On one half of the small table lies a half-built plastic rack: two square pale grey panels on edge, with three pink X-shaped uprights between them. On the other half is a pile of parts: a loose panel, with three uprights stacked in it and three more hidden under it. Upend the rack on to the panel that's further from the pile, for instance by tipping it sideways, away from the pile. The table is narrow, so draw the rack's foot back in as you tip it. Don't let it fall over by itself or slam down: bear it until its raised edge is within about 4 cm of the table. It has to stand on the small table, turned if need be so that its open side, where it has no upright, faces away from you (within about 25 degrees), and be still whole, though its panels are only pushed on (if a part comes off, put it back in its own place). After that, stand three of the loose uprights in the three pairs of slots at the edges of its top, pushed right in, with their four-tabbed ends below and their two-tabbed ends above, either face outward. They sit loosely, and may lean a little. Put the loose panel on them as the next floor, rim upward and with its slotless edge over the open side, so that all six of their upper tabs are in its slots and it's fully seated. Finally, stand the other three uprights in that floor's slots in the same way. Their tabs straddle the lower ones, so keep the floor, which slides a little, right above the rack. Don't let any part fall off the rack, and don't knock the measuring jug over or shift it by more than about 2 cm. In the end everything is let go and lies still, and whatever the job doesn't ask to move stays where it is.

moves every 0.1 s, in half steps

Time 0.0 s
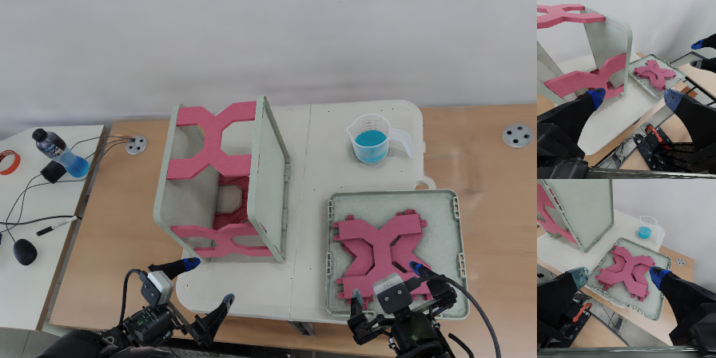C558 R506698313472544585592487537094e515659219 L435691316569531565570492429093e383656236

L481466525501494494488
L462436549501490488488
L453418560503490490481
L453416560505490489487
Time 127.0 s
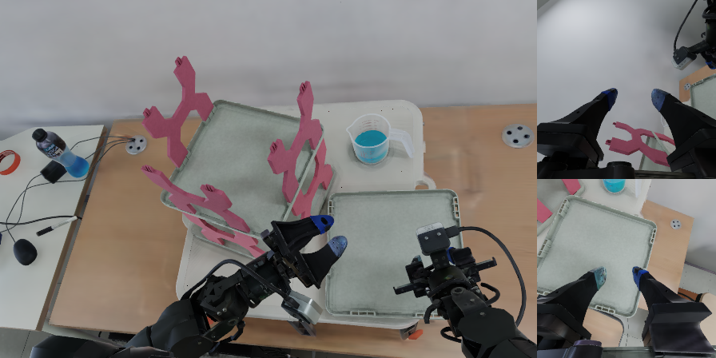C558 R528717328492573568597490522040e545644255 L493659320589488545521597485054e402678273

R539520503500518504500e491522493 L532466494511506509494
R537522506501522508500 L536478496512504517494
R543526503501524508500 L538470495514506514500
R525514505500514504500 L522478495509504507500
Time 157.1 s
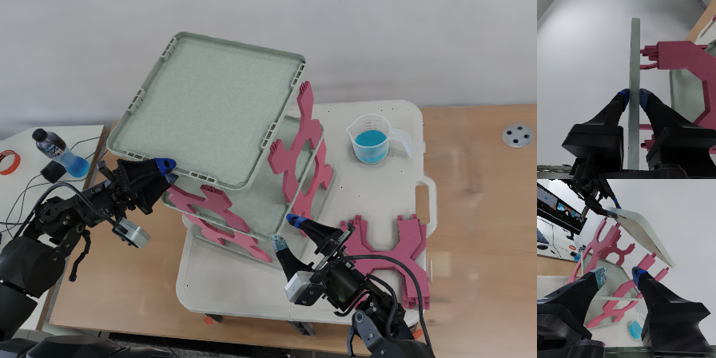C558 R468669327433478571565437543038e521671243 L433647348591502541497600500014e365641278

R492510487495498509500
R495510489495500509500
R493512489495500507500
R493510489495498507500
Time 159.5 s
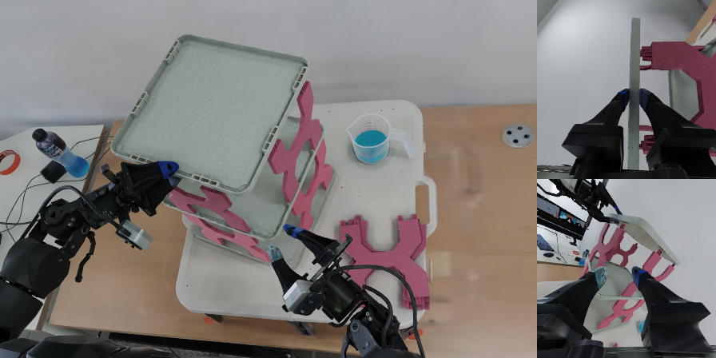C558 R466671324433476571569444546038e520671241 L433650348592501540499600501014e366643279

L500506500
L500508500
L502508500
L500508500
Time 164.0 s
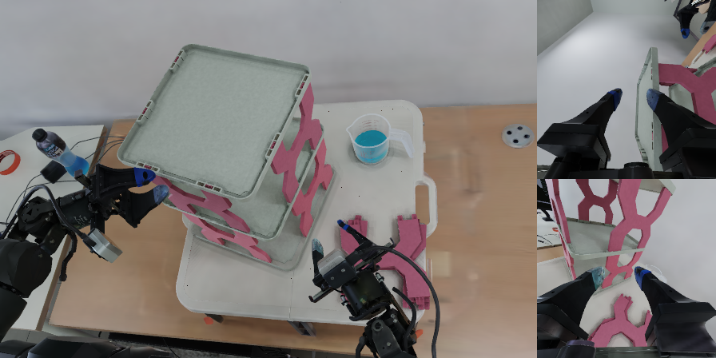C558 R485690333458509590585468543046e519670238 L429642339598495521505600498040e365639278

R534532514480514500505 L522444513507516493500
R545540521474518503505 L532442514504520498500
R534526516482514502500 L526450511503514496500
R534524518482514502500 L532460516506510499500
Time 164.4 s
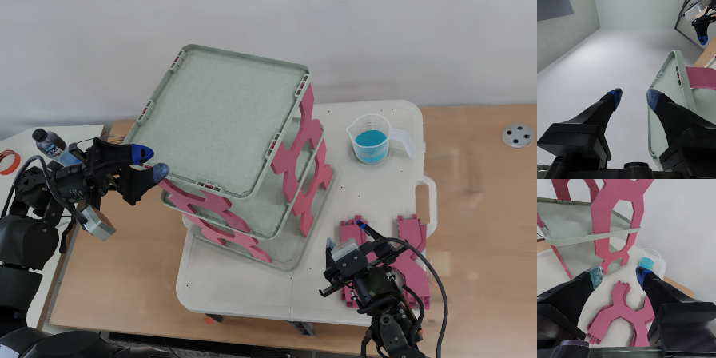C558 R491697335467523591589477538050e519671239 L433632342599494511506600499040e369645286

R541536521474518503500 L547468522507512505500
R532524518484512500500 L540468515508510503500
R530520518486510502506 L542478517509506507500
R537532520478514503506 L556488527510502513500
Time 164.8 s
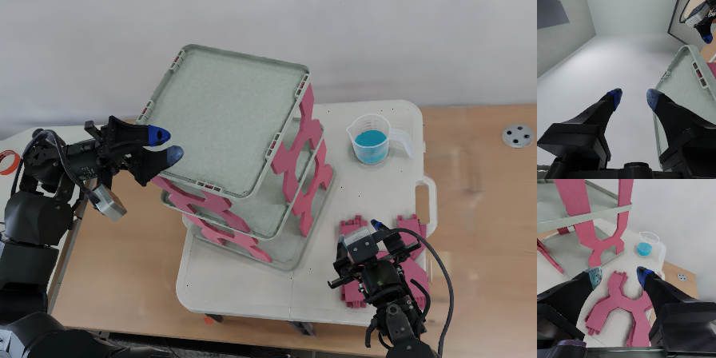C558 R498704338475537589593484533054e518672241 L442629346600499506500600503040e375646295

R537526520482514500500 L555484523509502509500
R534522518482514502500 L553484524511502511500
R539530519478516503500 L560488529512500515500
R537526520482514502500 L560488525510502513500
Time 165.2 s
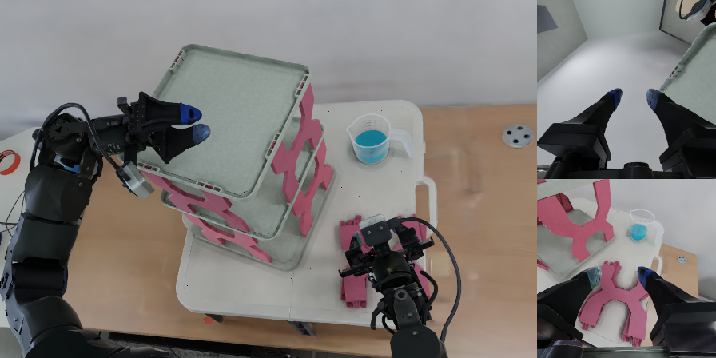C558 R505711341483550585596490525056e518674246 L453626351600508506491599510040e382644304

R537524520482514502505 L558488525510502513500
R539530521478516503505 L562490531512500515500
R535524522482514502500 L560488525512500513500
R535524522482516502500 L560488525512502513500
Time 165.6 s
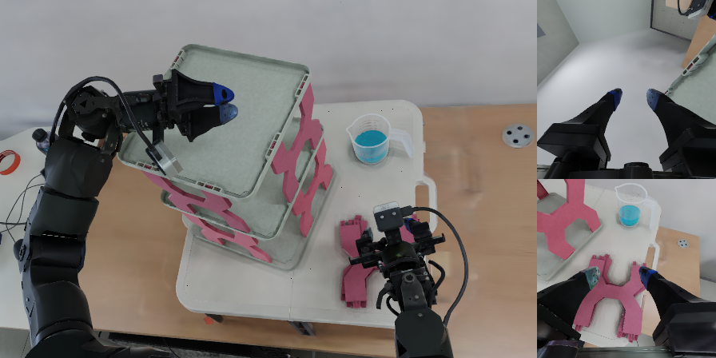C558 R511717344490562578598494517061e517675252 L464625357598517507482597518040e390640312

R539528519480516502500 L558490529510500515500
R535524520482514502500 L555490523510500513500
R522510515490508501500 L534492514507500507500
R516506512492506501506 L526494513505500505500
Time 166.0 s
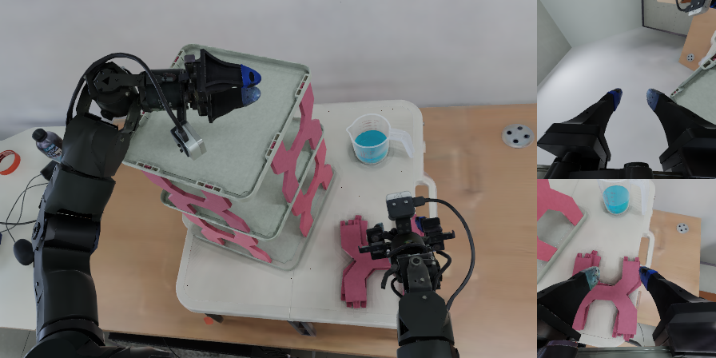C558 R517722347495570571599497510061e517675257 L472623361597524507475594522040e397636317

R517512510490508501506 L526496515505500507500
R518510512492508501500 L531494510507502507500
R513508510494506501500 L525494507505502505500
R511506509494504501500 L519496508505500505500
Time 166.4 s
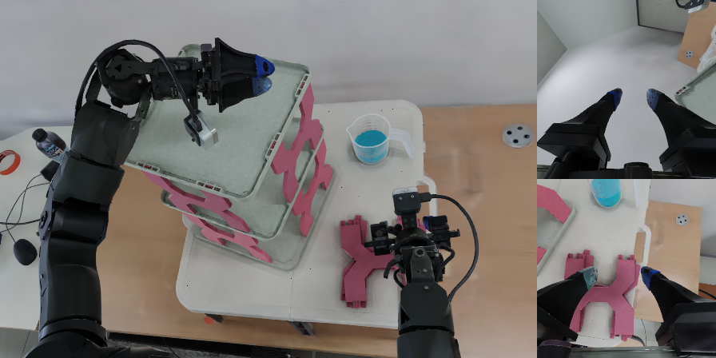C558 R520725348498575567600498505066e516675261 L477623364595528509470592525040e403632319

R509504507494504501500 L517498506504500503500
R509502507 L517498504504502503500
R509504507496504500500 L517498506
R509506507494504501500 L517496506502500504500
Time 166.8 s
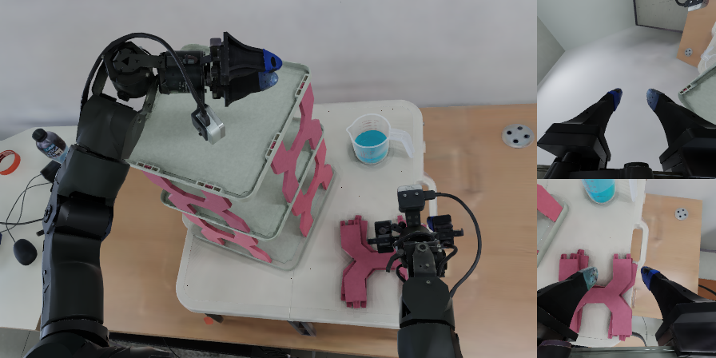C558 R522726349500577564600498502066e516675263 L480622365595530509468591526040e405630320

R505502507 L512498502
R503498506 L508498499
R500496504 L504500500
R499496504 L504500500
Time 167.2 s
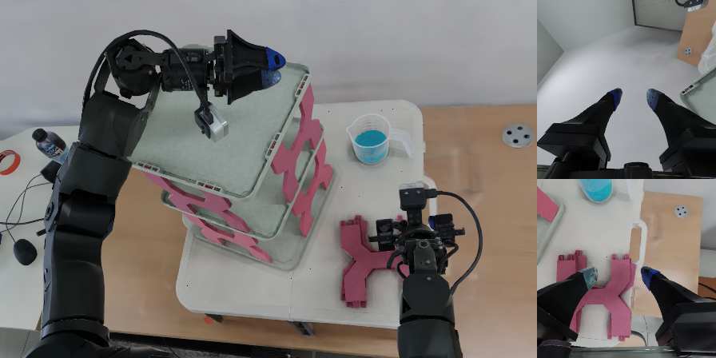C558 R523727349500578563600499501066e516675264 L481622365595531509468591527040e406629320

R499496504 L504500500
R498498502
hold
hold
R499522504
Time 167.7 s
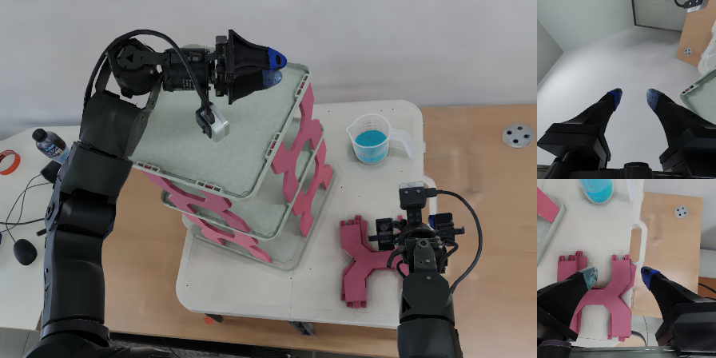C558 R523727350500577563600499501066e516675265 L481622365595531509468591527040e407629320

R495546507500496500500
R494552501
R498544500
R502534502
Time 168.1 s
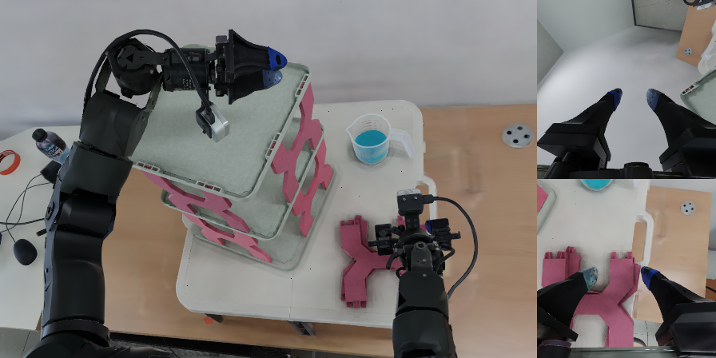C558 R522736350499578563600499503066e514675269 L481622365595531509468591527040e407629320

R500530500
R502516500500500500460
R500506500500500500460
R500500502502500500460
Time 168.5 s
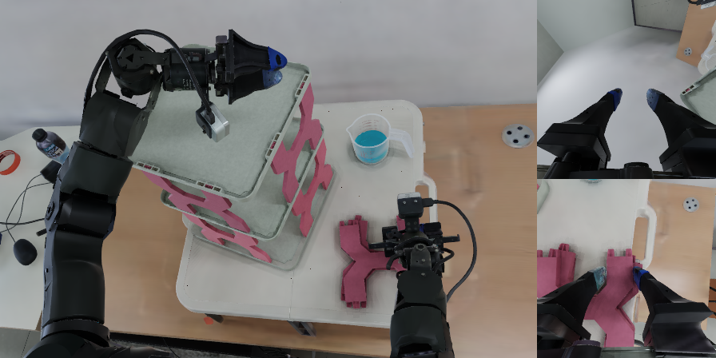C558 R522739350499578563600499503041e513675271 L481622365595531509468591527040e407629320

R500500502502500500460
R500500500502500500460
R502500500500500498460
R502490500
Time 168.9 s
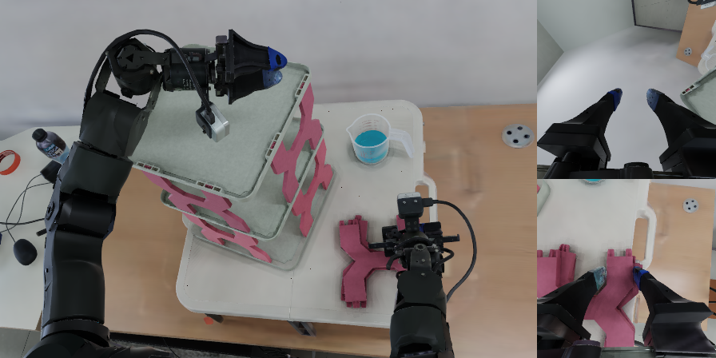C558 R522739350499578563600499503041e513675270 L481622365595531509468591527040e407629320

R500478500
R500462500
R508456497
R510470497
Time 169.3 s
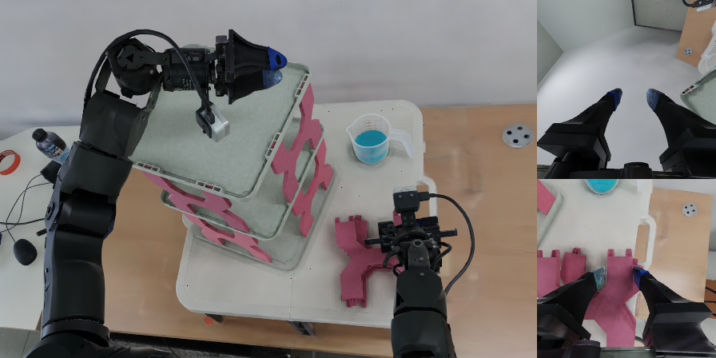C558 R520732351498578563600499504041e514675268 L481622365595531509468591527040e407629320

R508488497
R505502495
R508502497
R506500497
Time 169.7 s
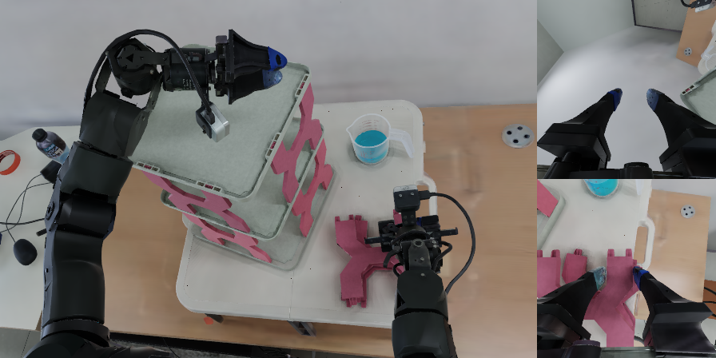C558 R520731351498578563600499504041e514675267 L481622365595531509468591527040e407629320

R506498499
R504500498
hold
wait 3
R500462504502500502490
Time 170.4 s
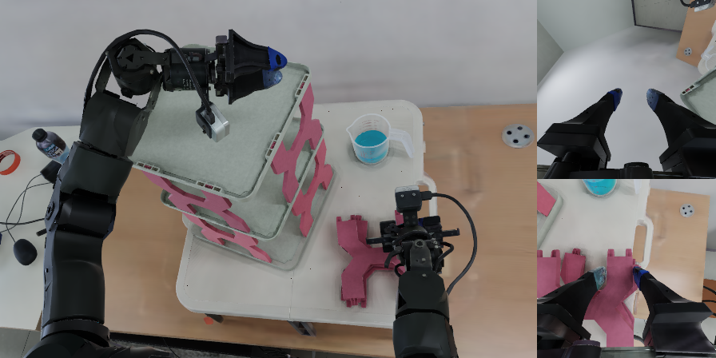C558 R521731350498578562600499504041e515675267 L481622365595531509468591527040e407629320

R501424506
R503394524509502505490
R500384534511504511490
R503382538511504511490
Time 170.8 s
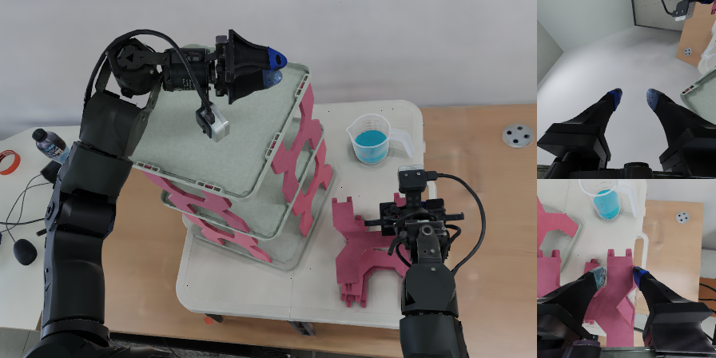C558 R521715352496577563600504502041e518674265 L481622365595531509468591527040e407629320

R506376546513504510490
R506376546513506510490
R503376544515506510490
R501376542515504510490
